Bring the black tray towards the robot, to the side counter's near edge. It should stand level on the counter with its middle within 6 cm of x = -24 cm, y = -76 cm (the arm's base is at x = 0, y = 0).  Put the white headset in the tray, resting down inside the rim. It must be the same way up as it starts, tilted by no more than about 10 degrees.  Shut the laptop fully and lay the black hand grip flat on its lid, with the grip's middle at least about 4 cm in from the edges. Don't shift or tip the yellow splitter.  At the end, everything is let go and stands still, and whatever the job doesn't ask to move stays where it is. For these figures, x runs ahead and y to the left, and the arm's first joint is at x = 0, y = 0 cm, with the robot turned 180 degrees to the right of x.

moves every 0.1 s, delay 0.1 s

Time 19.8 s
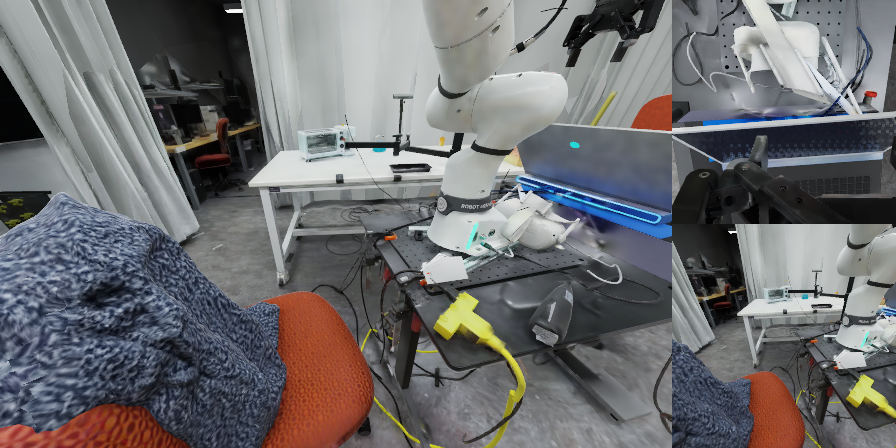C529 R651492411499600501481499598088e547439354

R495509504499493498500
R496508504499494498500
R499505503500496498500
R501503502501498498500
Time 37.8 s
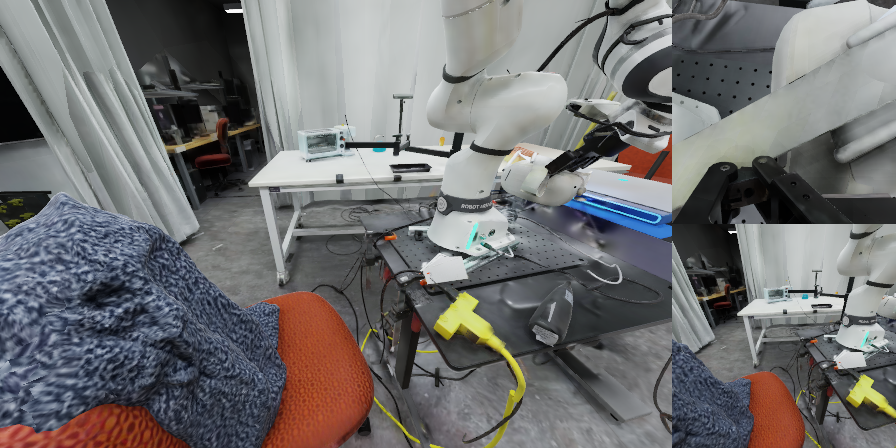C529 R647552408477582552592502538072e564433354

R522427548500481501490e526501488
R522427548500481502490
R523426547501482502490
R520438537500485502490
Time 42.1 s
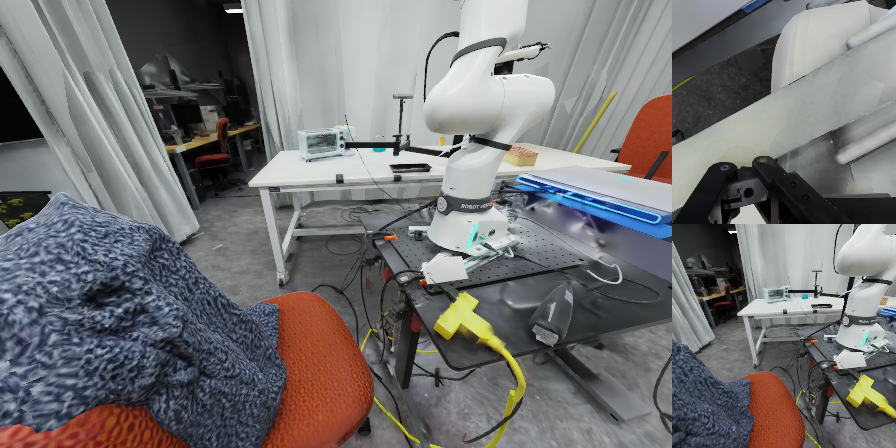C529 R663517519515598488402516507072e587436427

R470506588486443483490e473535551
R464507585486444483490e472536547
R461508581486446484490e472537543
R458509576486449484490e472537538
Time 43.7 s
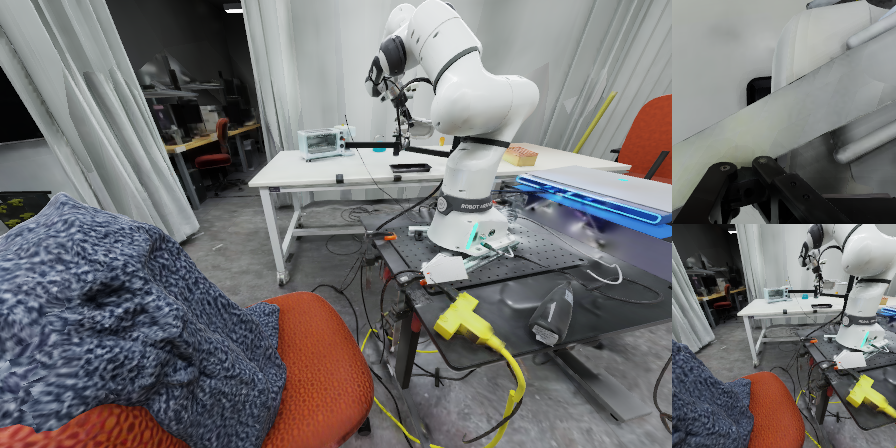C529 R598535576552585503493508401072e559466454

R519489513502495494490
R519490512502495494490
R519490512502496494490
R519490512502496494490
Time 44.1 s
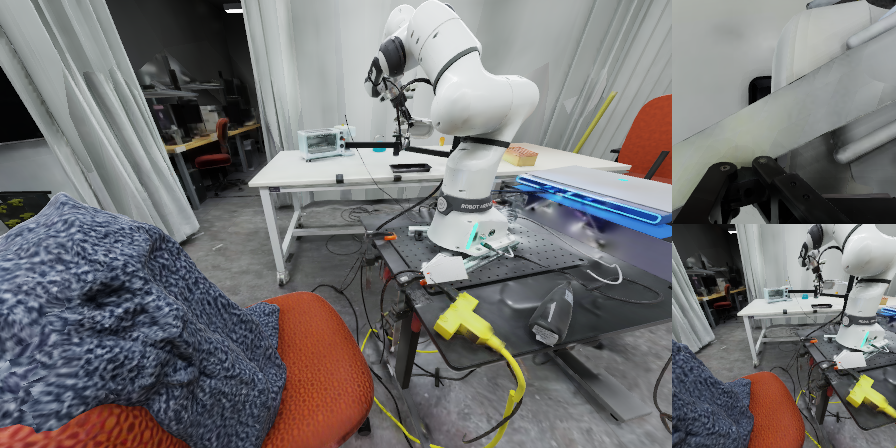C529 R599534577554584504494508401072e559466455

R516492510502497496490
R511495507501498497490
R506498504
R501499502
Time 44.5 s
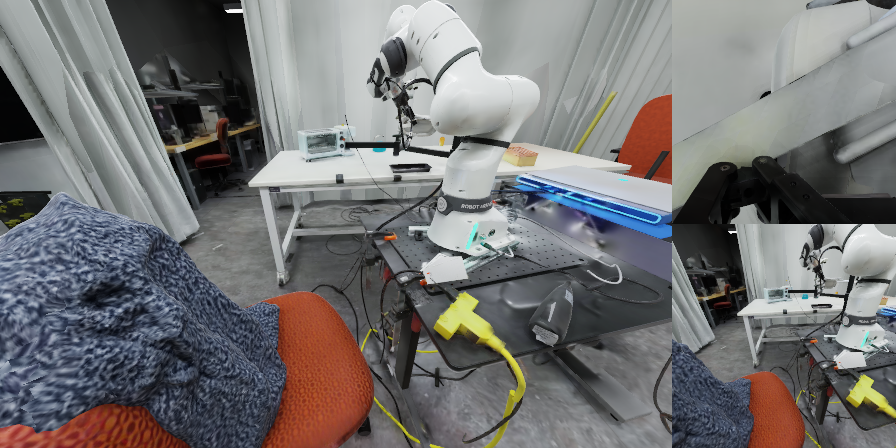C529 R603532579557582507497510401072e560467455

hold
hold
hold
hold
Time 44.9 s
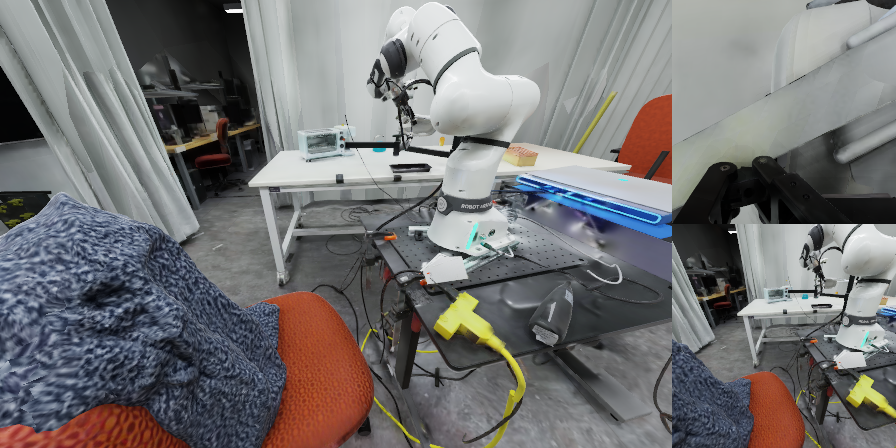C529 R603532580557582507498510401072e560467456

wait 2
R499514503
R498529507
R497541511
R496549515
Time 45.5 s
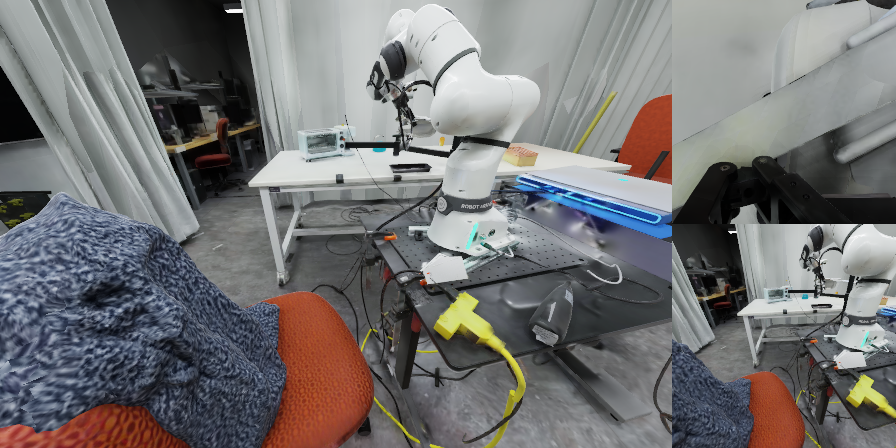C529 R603537580558581506499508400072e560470457

R496552518502501502490
R495552519503502503490
R495551519503502504490
R495550520503502504490
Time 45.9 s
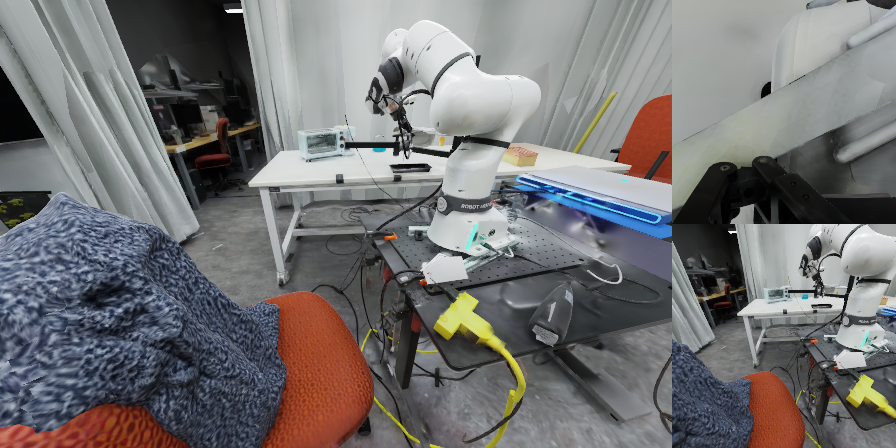C529 R602552584559580506500508400072e560480461

R495548520503503504490
R495548519503503504490
R495545517503503504490
R496535513502503504490
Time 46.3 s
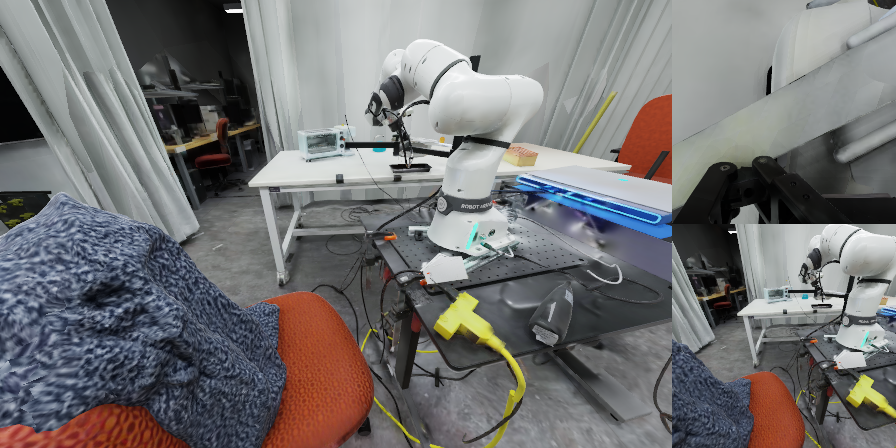C529 R602566589559580507501508400072e562491465

R497530509502503504490
R497525505502504504490
R497522502501505504490
R497515500501505504490
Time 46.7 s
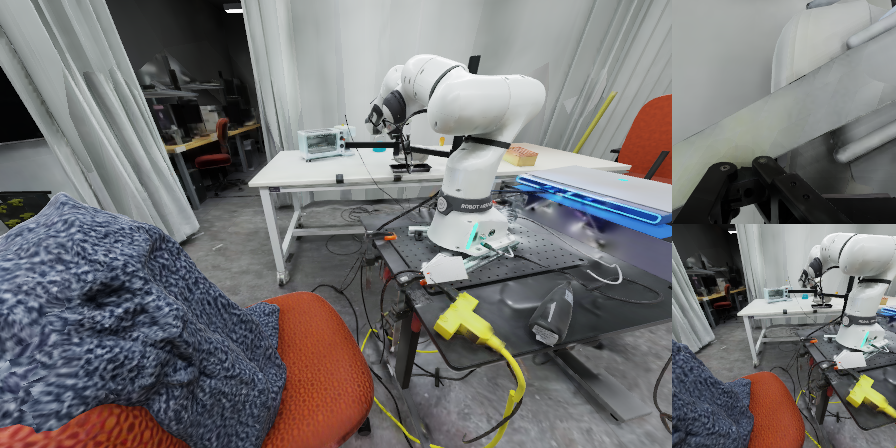C529 R601574591559580509502509400072e565500467

R498514499501505504490e509514502
R499512498501505504490
R499512497501505505490
R499510497501505505490
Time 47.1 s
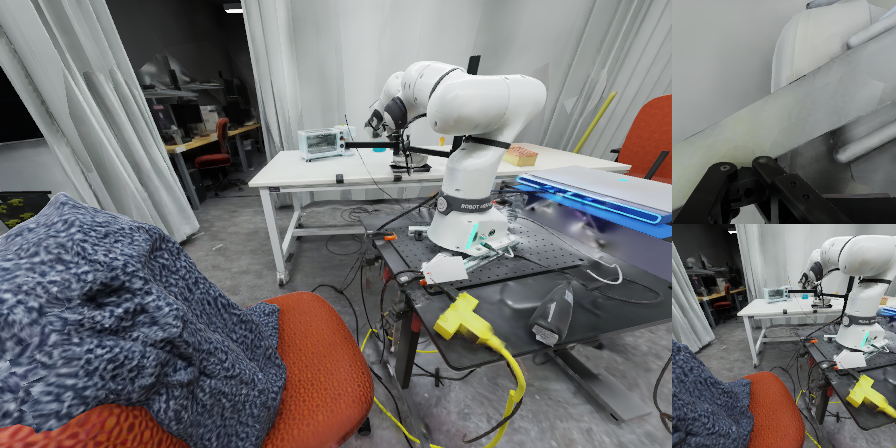C529 R601577592560580509502509400072e566504467

R499510497501505505490
R499511497501504504490
R499511497501504504490
R499510498501504504490
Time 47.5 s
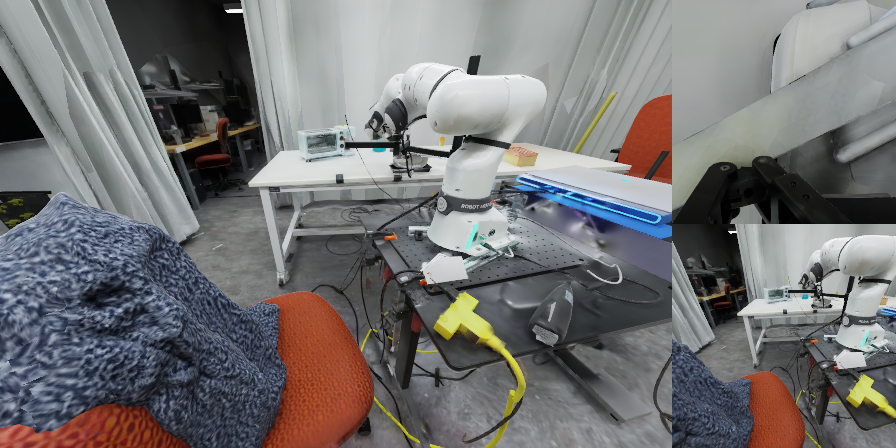C529 R601580591559580508502509400072e567506467

R498509499501504504490
R498507499502504505490
R499505498502505505490e506504501
R499504498502505505490e506502501
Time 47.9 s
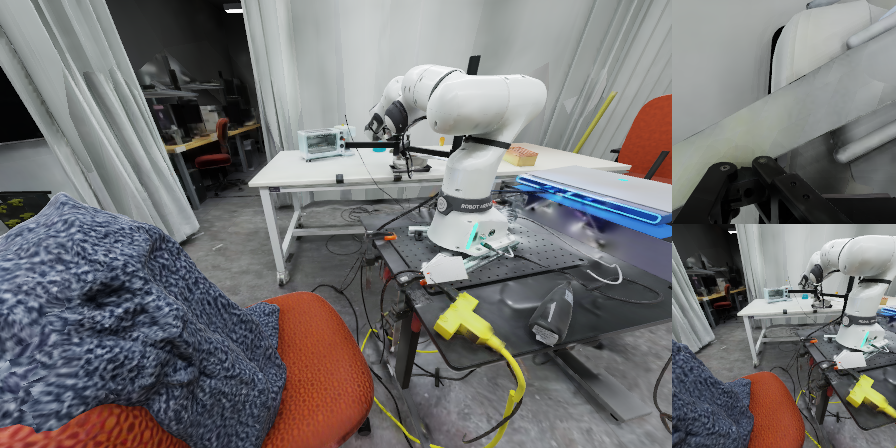C529 R601581591559580508502509400072e567507467

R500503498501505504490e506502501
R500503498501504504490
R501502498501504503490e505502501
R500501498500503503490
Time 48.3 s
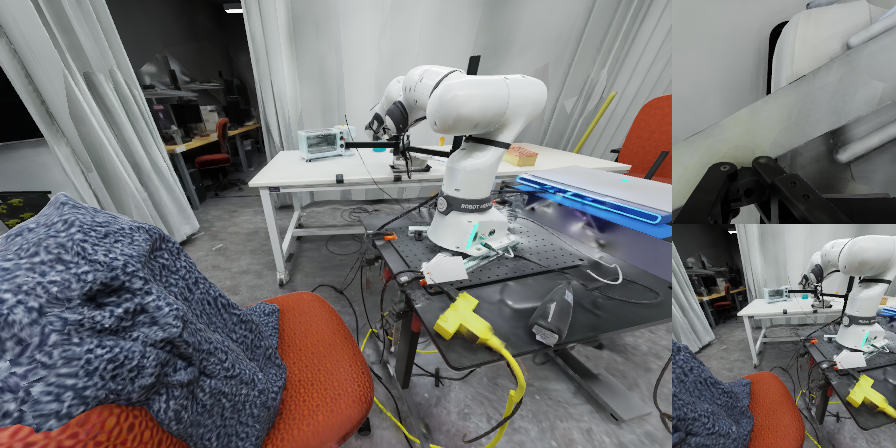C529 R601582591558581508499510401072e568507467

R499500498
R498500499e499500500
R498500499
Re497499500
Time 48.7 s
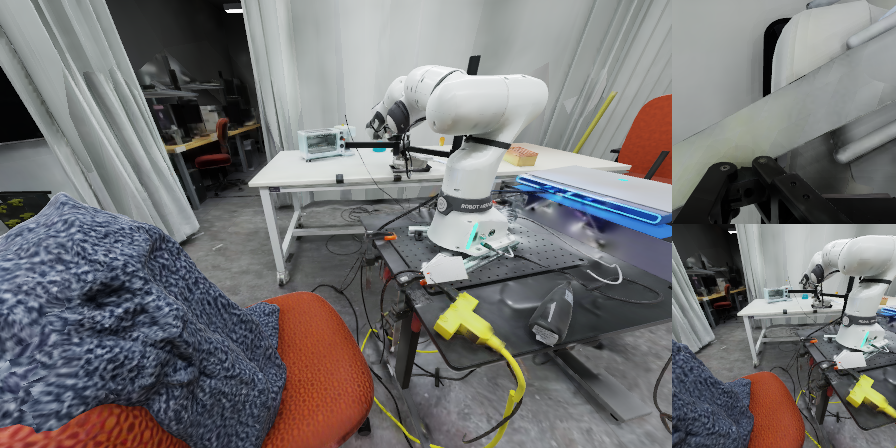C529 R600582591555583507496510401072e569508468

hold
R502499500
R502499500
Re496495500
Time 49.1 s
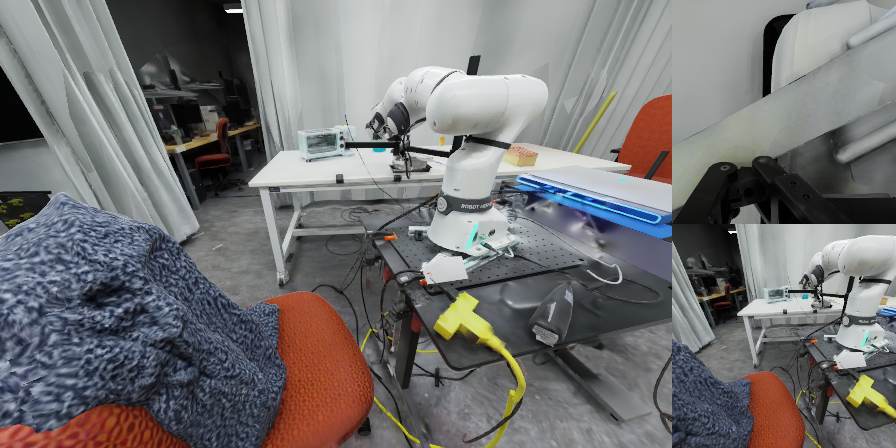C529 R601582591556583507497510401072e569509468

R500502500e496496500
R500505500e497498500
R500506500e498499500
R500506500e498498500
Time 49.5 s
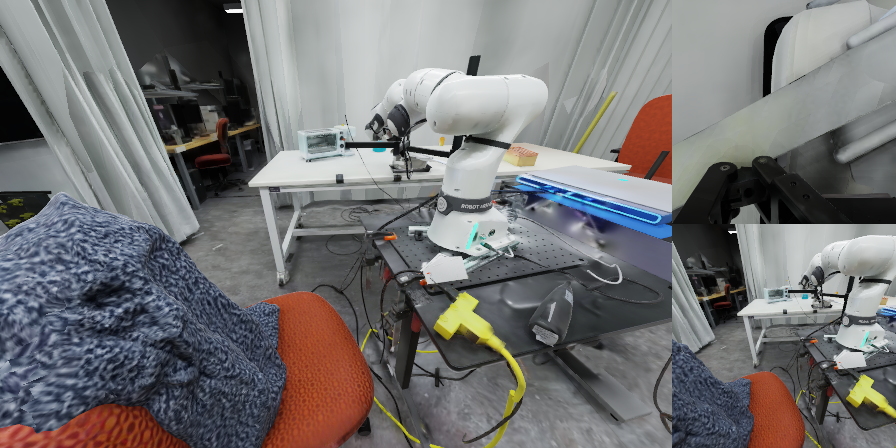C529 R601582591557582507497510401072e569510468

R500506500e498497500
R500506500e497495500
R501506500e497494500
R501505500e497493500
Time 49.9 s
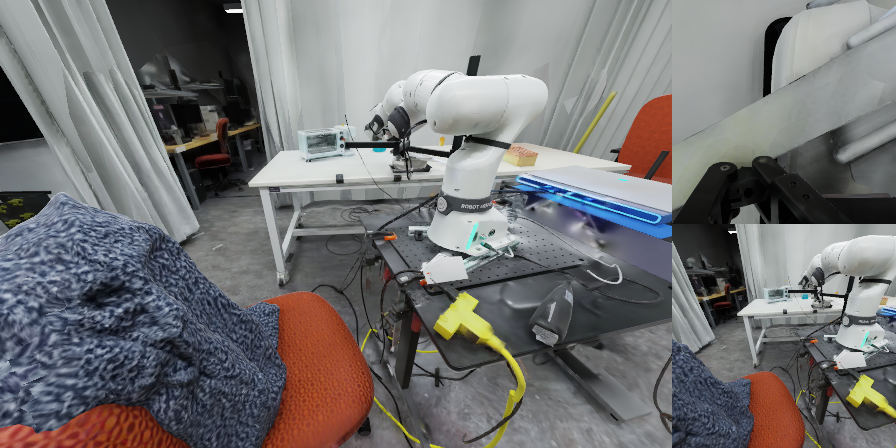C529 R601582591558581507497510401072e570511468

R501505500e497493500
R501505500e497493500
R501505500e497493500
R501505499e496493500
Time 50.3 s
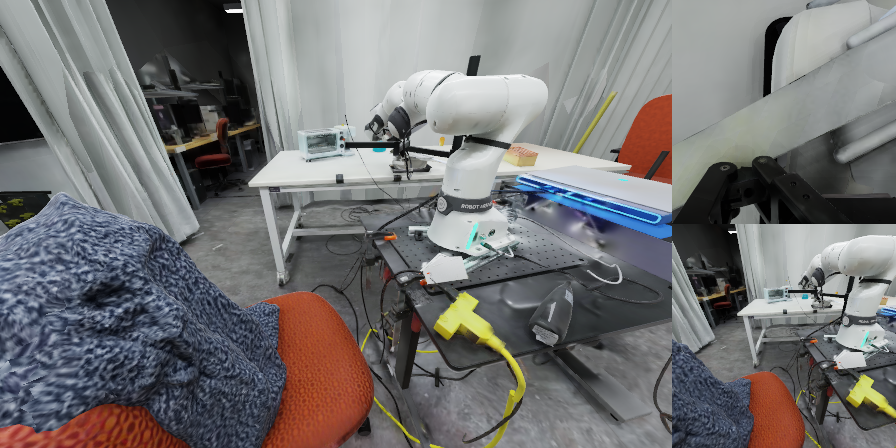C529 R601582591557582507498510401072e570511468

R500505499e496493500
R500505499
R500505499
R500505499
R500505499
R500500500
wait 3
R500500500500500500517
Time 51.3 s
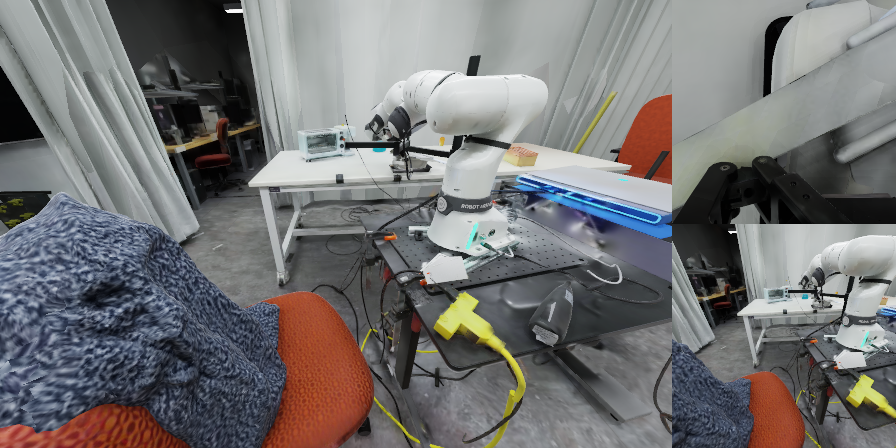C529 R601582591557582507498510401072e570511468

R500500500500500500517
R500500500500500500517
R500499500500500500511
R500496501
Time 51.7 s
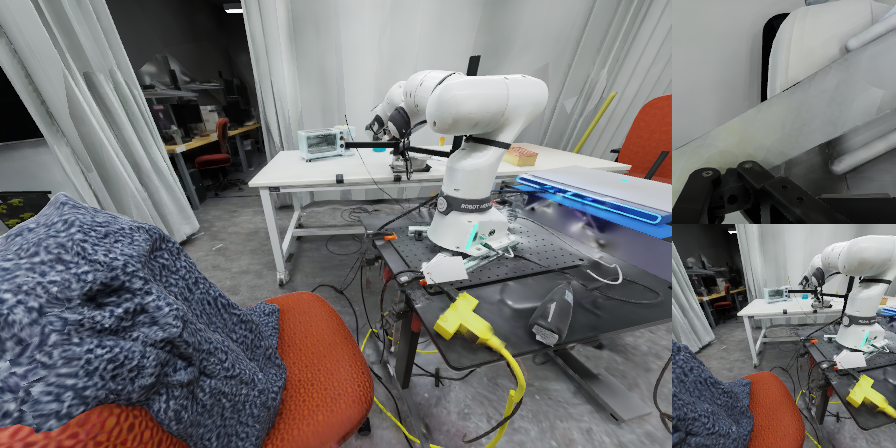C529 R601584591556583506497509400088e570511468

R499495501
R499495501
R499495501
R499495501
R498496501
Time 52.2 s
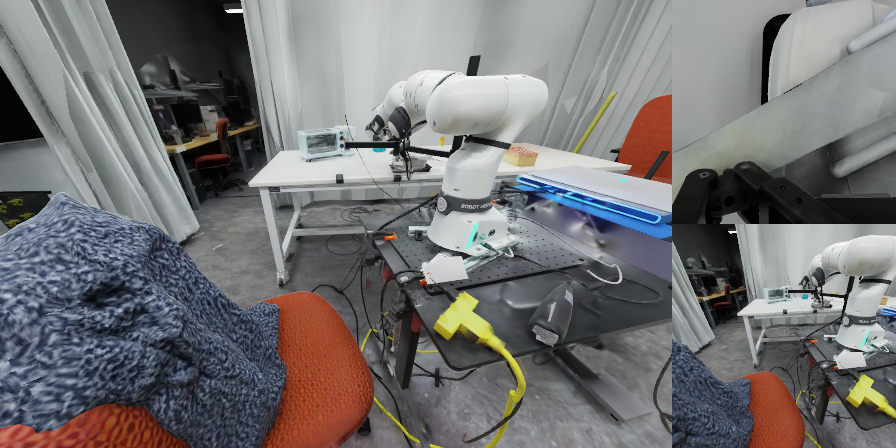C529 R601583591556582507498510401088e570511468

R499497500
R499498499e499499500
R489483496
R479468494
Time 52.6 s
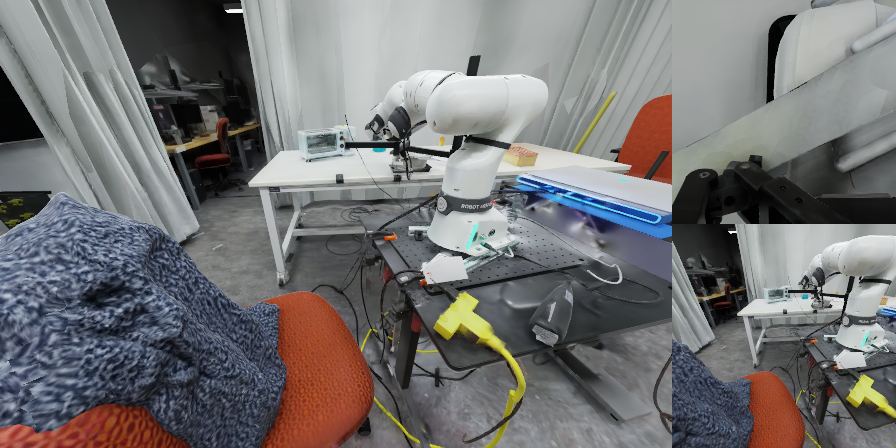C529 R600582592556582508498511401088e569509467

R475448489
R476435483
R488426475497502499500
R499423468496503499500
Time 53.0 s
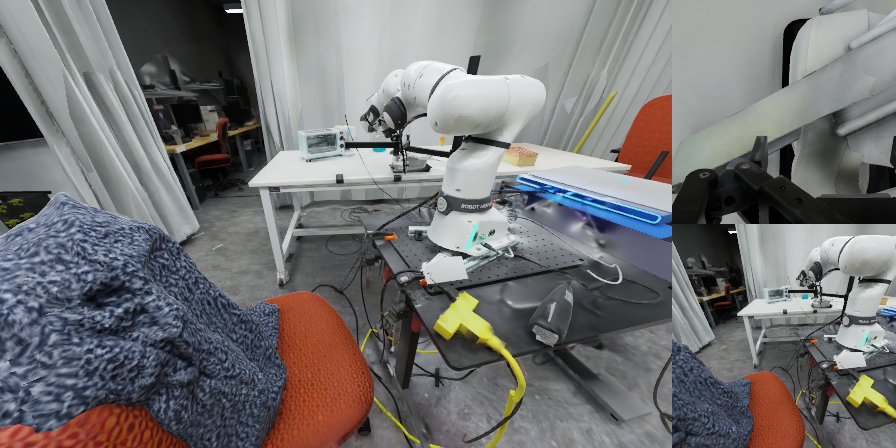C529 R592565593557582511500513401088e564499466

R507426464496503500500
R510431463496503501500
R509456467496503501500
R507479473496502501500
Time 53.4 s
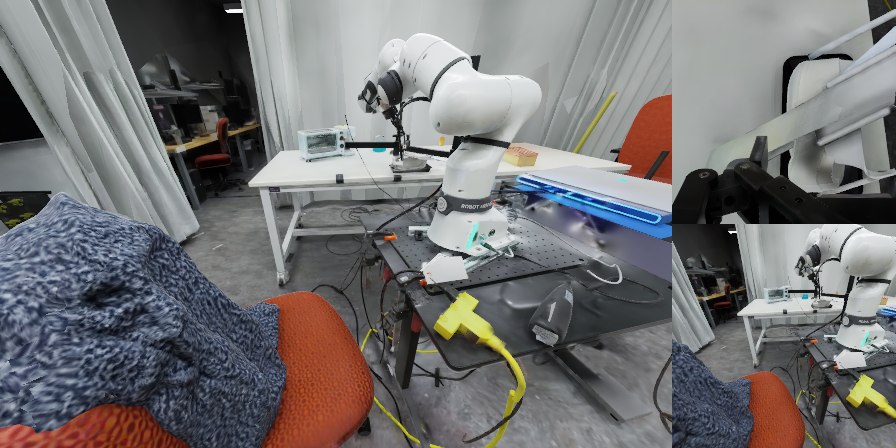C529 R592542588557582510499513401088e559483462

R505497479496502500500
R505505484497502499500
R505505488498501499500
R505502490
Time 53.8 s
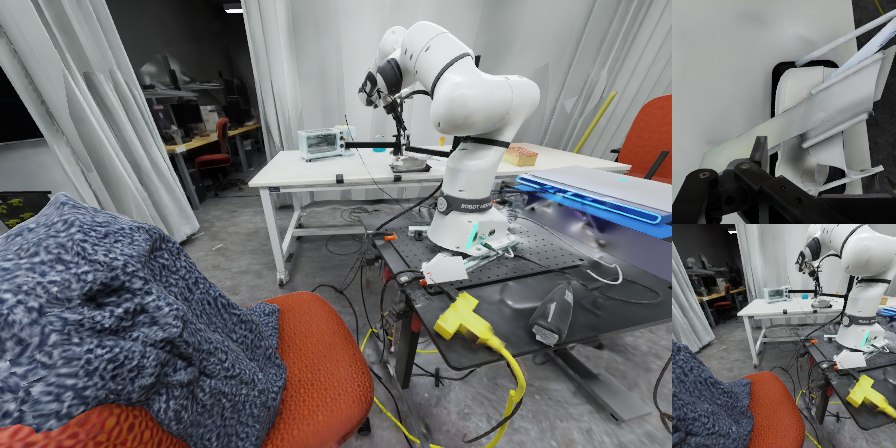C529 R592541585556582508499510401088e557477460

R504500493
R503498496
R502499499
hold
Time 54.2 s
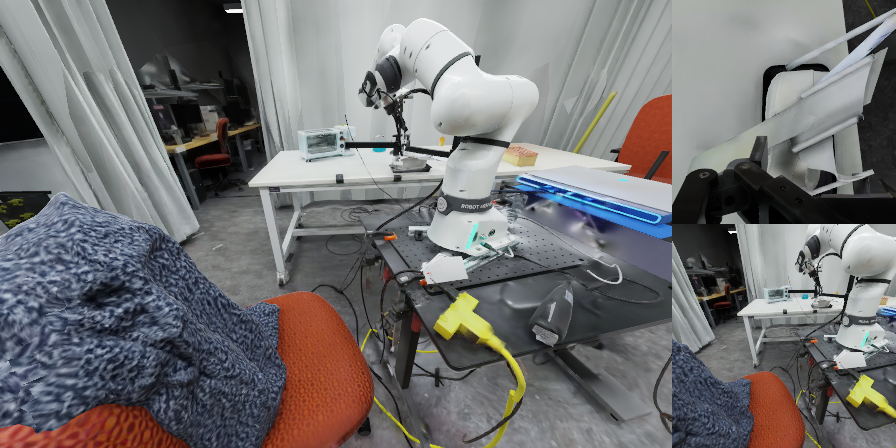C529 R593541583557582507498510400088e556475459

R500501502
R500501502
R499501502
R499501502
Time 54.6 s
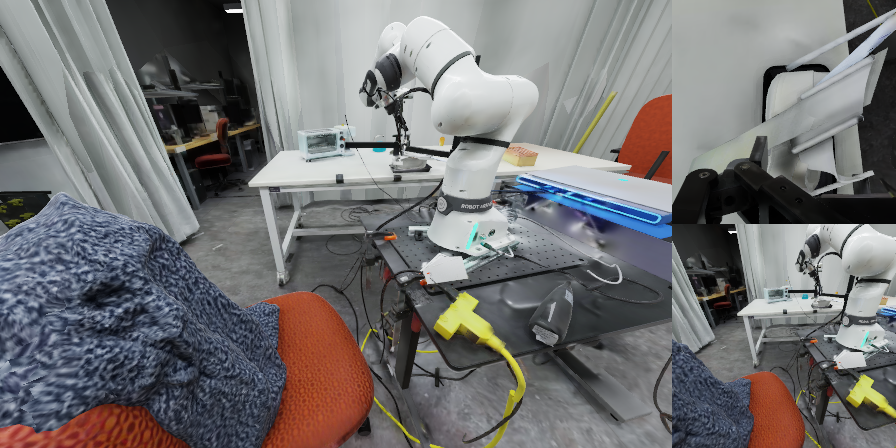C529 R594541583557582507498510401088e557474458

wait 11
R509499498500503500500e505502502
R533494486500511502500e514493501
R568486466499522504500e527480498
R604477437499535506500e543464492
R584478444499529506500e536465490
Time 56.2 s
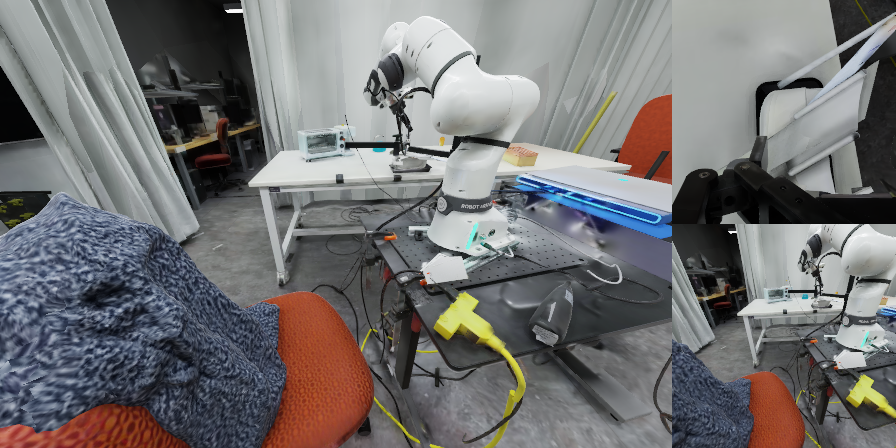C529 R605540579557582501487510401088e560473458

R593473418499537509500e544451479
R596470386498546511500e550439466
R566478404498537509500e537448469
R570474379498542510500e544440455
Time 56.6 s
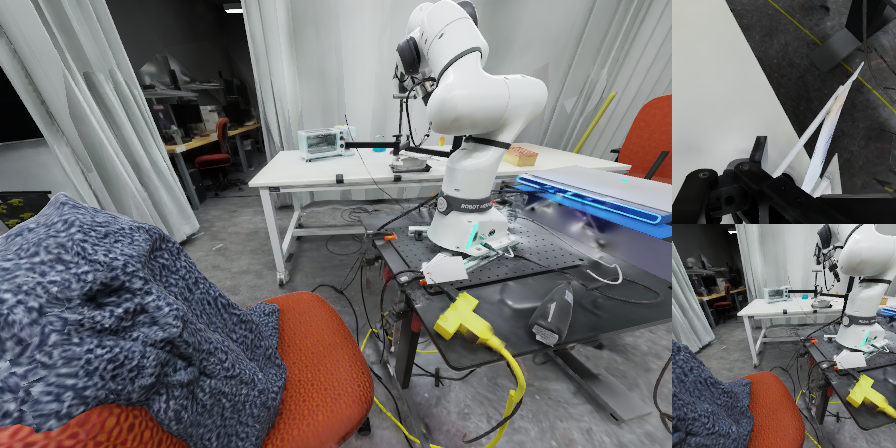C529 R644531554547585477445508417088e576462454

R565470350496550510500e547433439
R540477377496539508500e534446447
R535472357497544509500e535441431
R510480399498530506500e519456446
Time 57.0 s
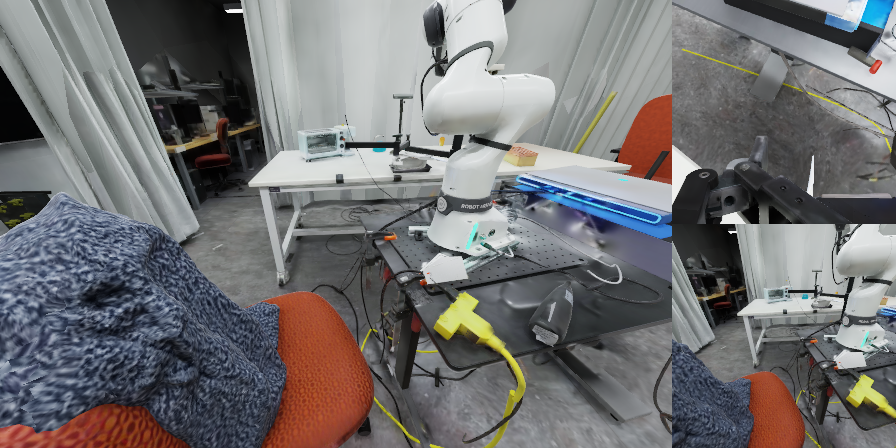C529 R667524517526587458414501448088e589449442

R505476371495538505500e519452430
R497471346492544504500e515450414
R492477376493535504500e509460428
R483473365494536503500e501460416
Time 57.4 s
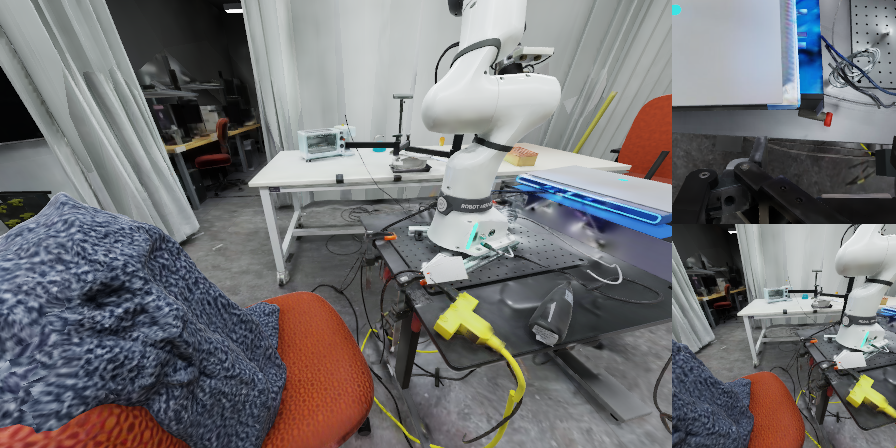C529 R674516479503584446401495487088e596438426

R468471360491538501500e489464410
R466479393492528500500e486472428
R460479392492528499500e478476426
R453480395490528498500e471481429
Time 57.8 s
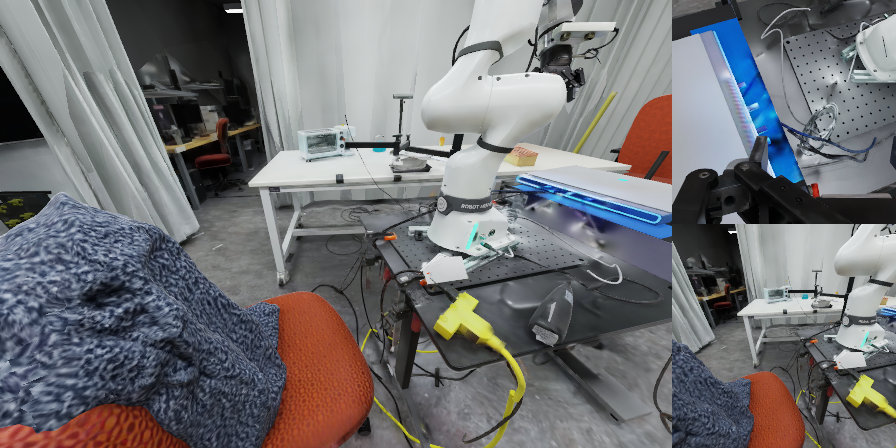C529 R670509444482580443402493521088e596430406

R448481397488528497500e467485432
R451485412489523497500e466489440
R459490437492516497500e471493454
R469495464495508498500e478496470
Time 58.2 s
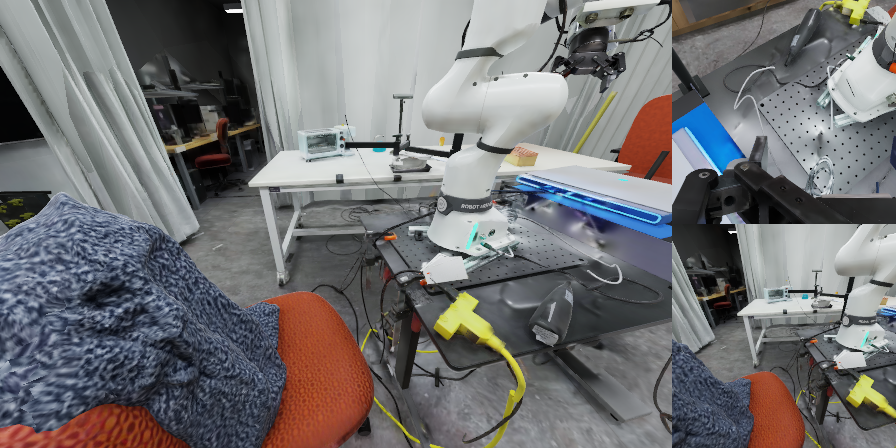C529 R660504418468575443411497546088e591426393

R478498481496503498500
R484499490496501499500
R487499492496501499500
R489499492497501500500
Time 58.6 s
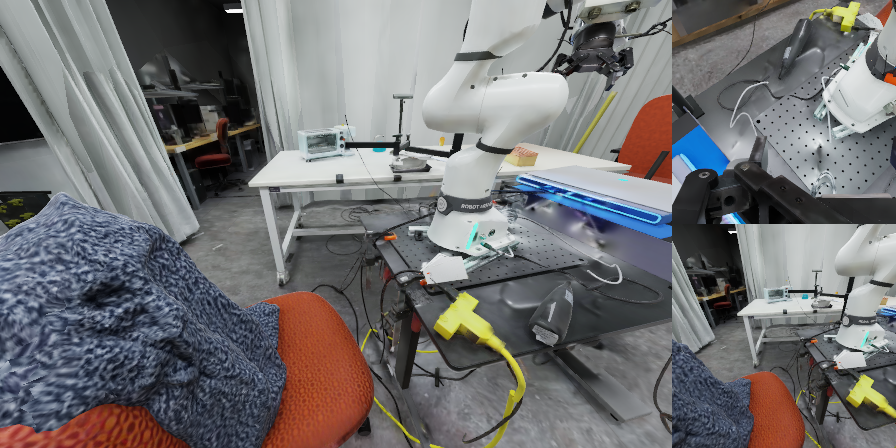C529 R657504415467575443412498548088e587425388

R490498492497501500500
R492498493
R494497495
R496498497
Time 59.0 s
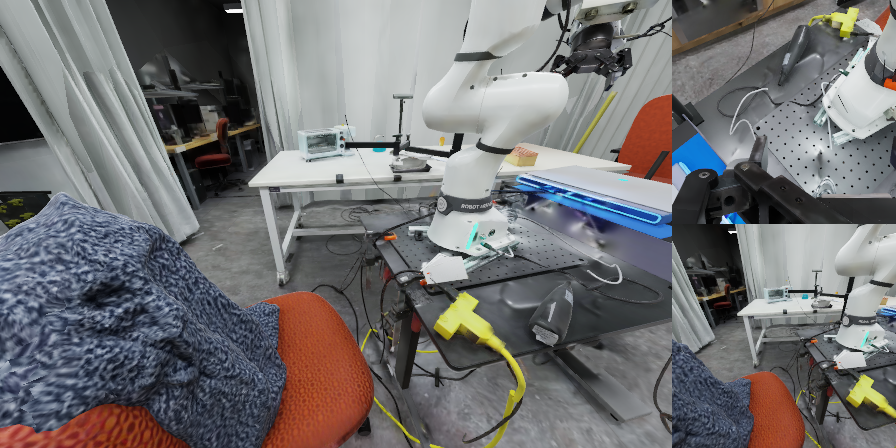C529 R655504414467573441413500549088e587425387

R498499498
hold
hold
hold
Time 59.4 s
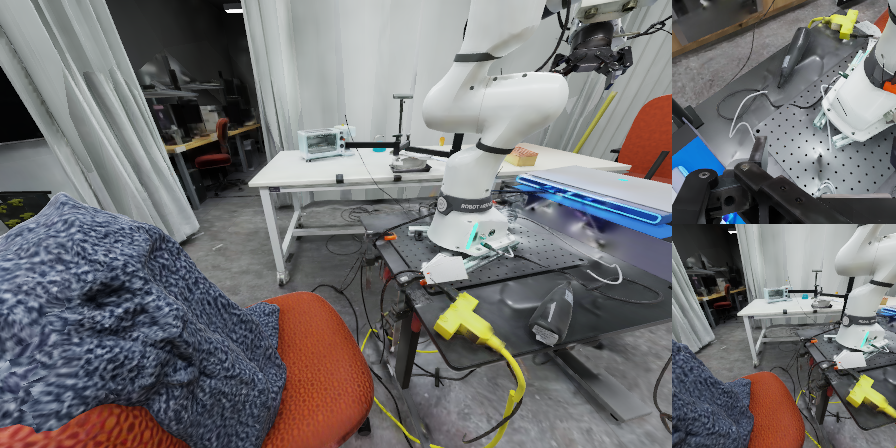C529 R654503413467574441413500549088e586425386

hold
R501500501
R501500501
R501500501
R501500501
R501500501
R501500501
R501500501
R501500501
R501500501
R501500501
R501500501
R501500501
R502502500e502500502
R503508496501504500500e503500501
R505517490502509501500e506501500
R506529482504517501500e509501498
R507542475506524501500e511501496
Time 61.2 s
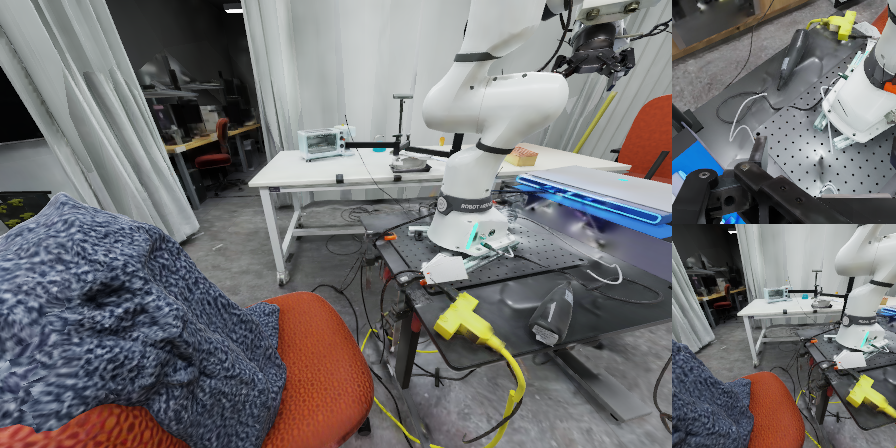C529 R656505410463573442416500554088e587425386

R504553469508531501500e512502493
R501560464508538500500e513502491
R498565461508544499500e513502489
R495568458507549498500e512502487
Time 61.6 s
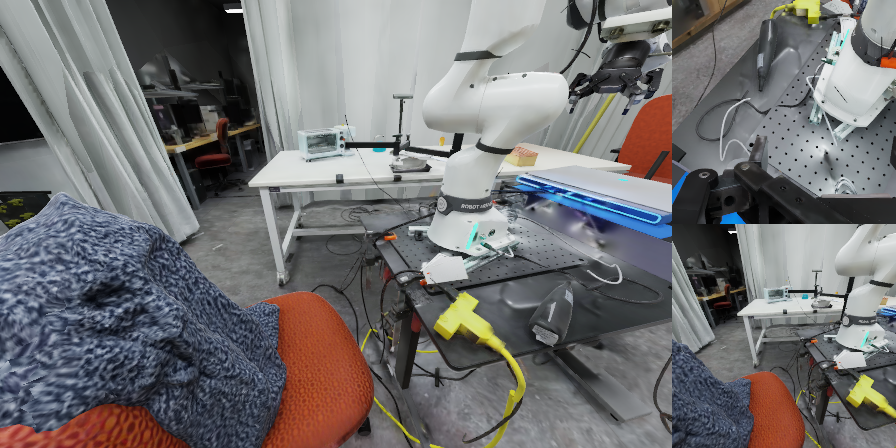C529 R657521398446575462439496579088e591426385

R491570455506554498500e511502486
R487570453504559497500e510503485
R484569450502564497500e508503484
R481566448499567497500e506502483
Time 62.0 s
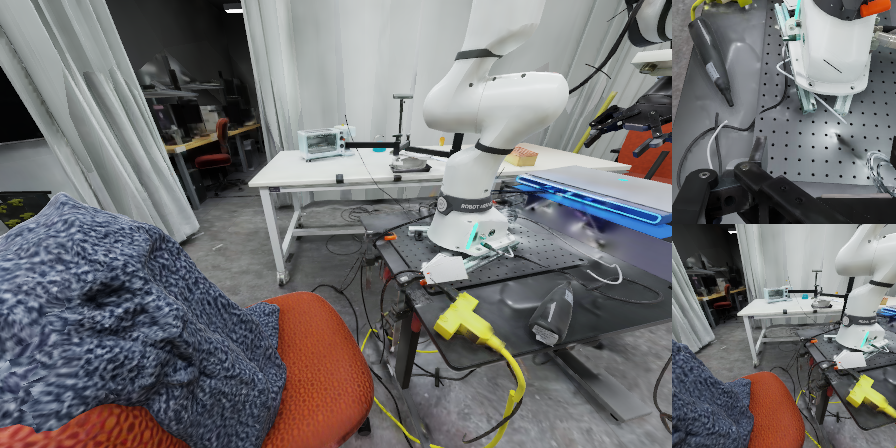C529 R655541381436577499491494599088e595427381

R477563446497570498500e504502483
R473560444494573499500e501502484
R469556442492574500500e498501485
R464552440490575501500e496501486
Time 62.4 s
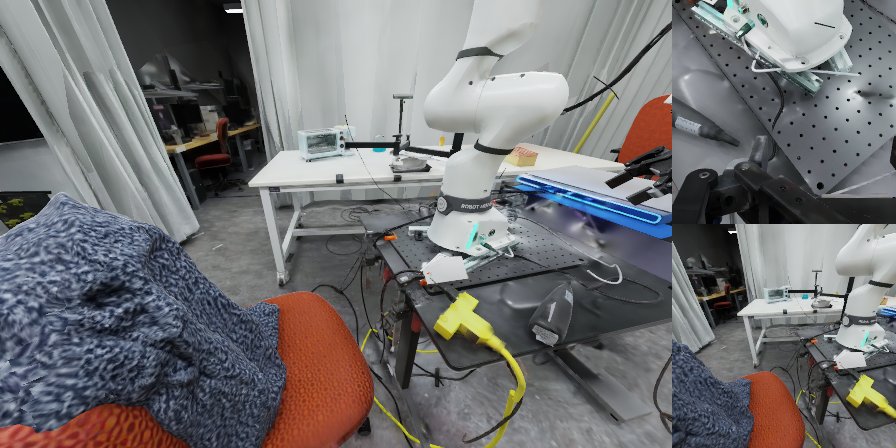C529 R646558361452579537560499580088e596427377

R459547439489574502500e493500488
R453542441489573503500e492500490
R448537444489573504500e492499494
R444532449489572504500e494499500
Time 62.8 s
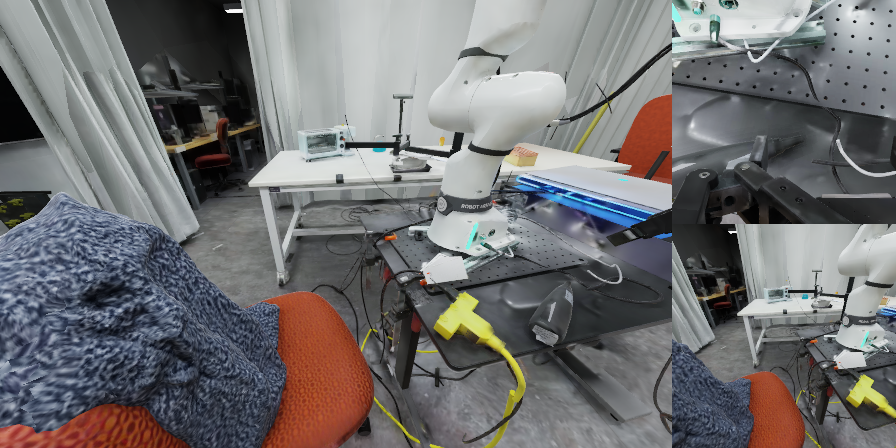C529 R631571339481585550597510521088e593427372

R444525458491568503500e498499507
R442520459490564504500e505498513
R438517456487560508500e504498514
R439514463488554508500e501498513
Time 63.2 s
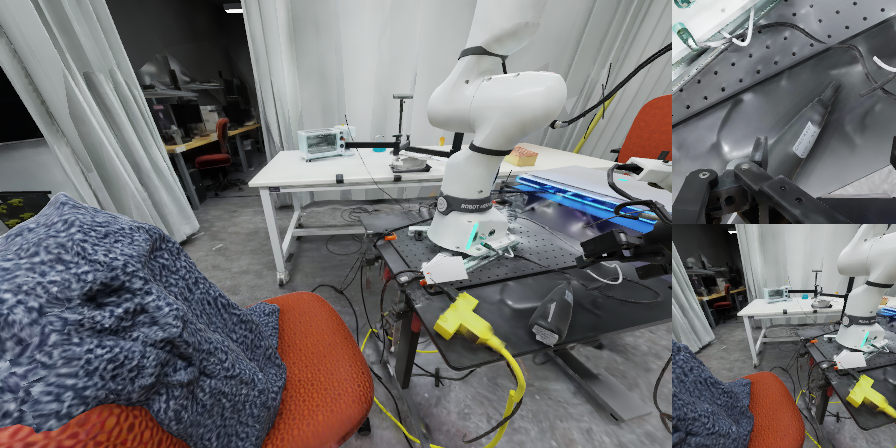C529 R615577327509588547591511461088e590427370

R448512476491544507500e498498509
R462510488494533505500e498499506
R477508496497522504500e500499505
R489506501498513503500e501499504
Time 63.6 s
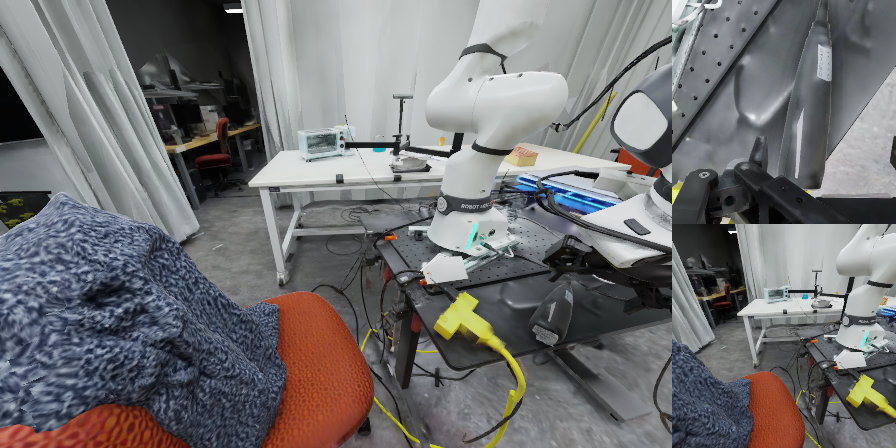C529 R601579320521591535570511429088e589427372

R495504503499508502500
R497504503499505502500
R499504503499504501500
R500504503499504501500
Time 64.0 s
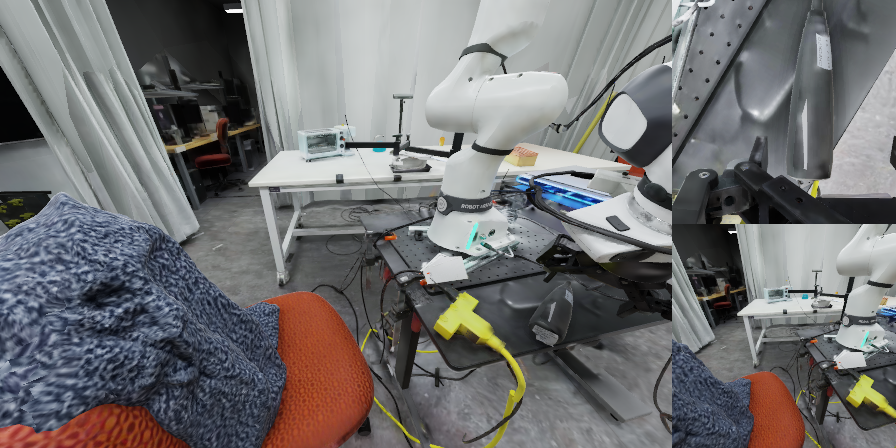C529 R600580320521592534567512427088e590427373

R500504504499504501500
R499504504
R499502503
hold
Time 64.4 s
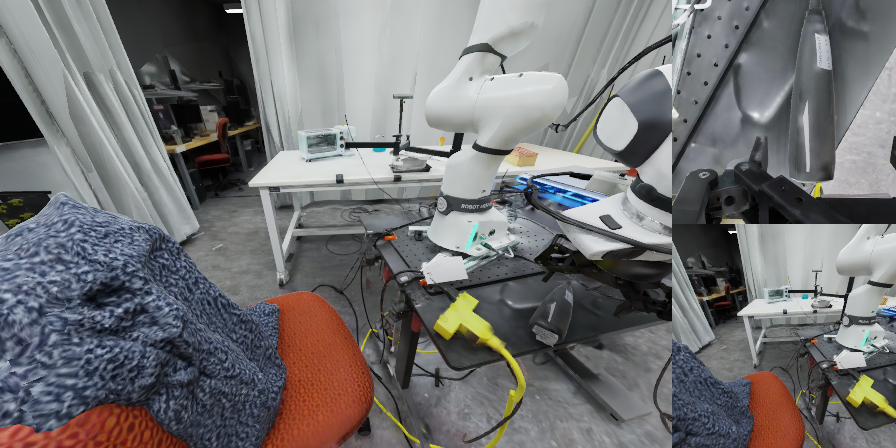C529 R599581321521592533565512425088e590427373

hold
hold
hold
hold
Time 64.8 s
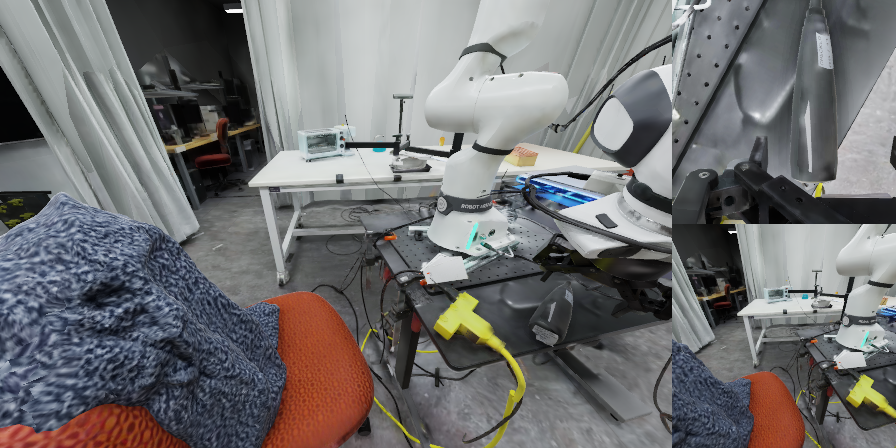C529 R599581321521592532564512424088e590427373

hold
R504514504500499499487
R506528509500499499487
R510540514501499499489
R515543517502499497500
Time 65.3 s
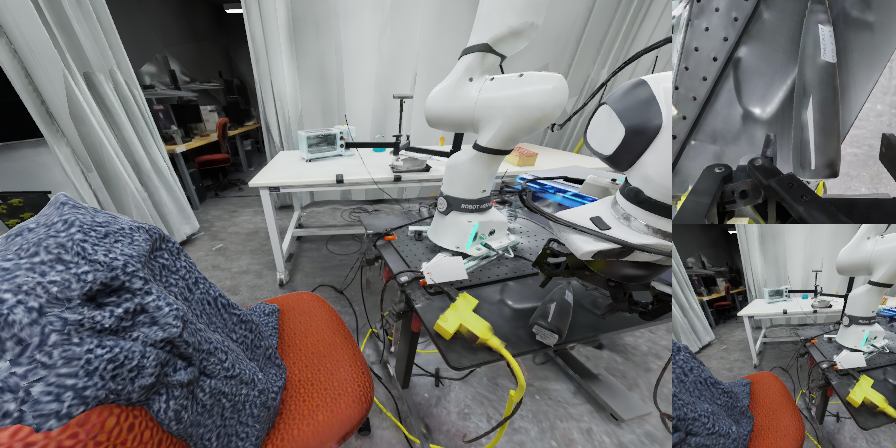C529 R598585322517594531564513425075e585427369

R520542515503500495500
R520535511503501494500e449522445
R519529508502501494500e463521454
R516523507502500495500
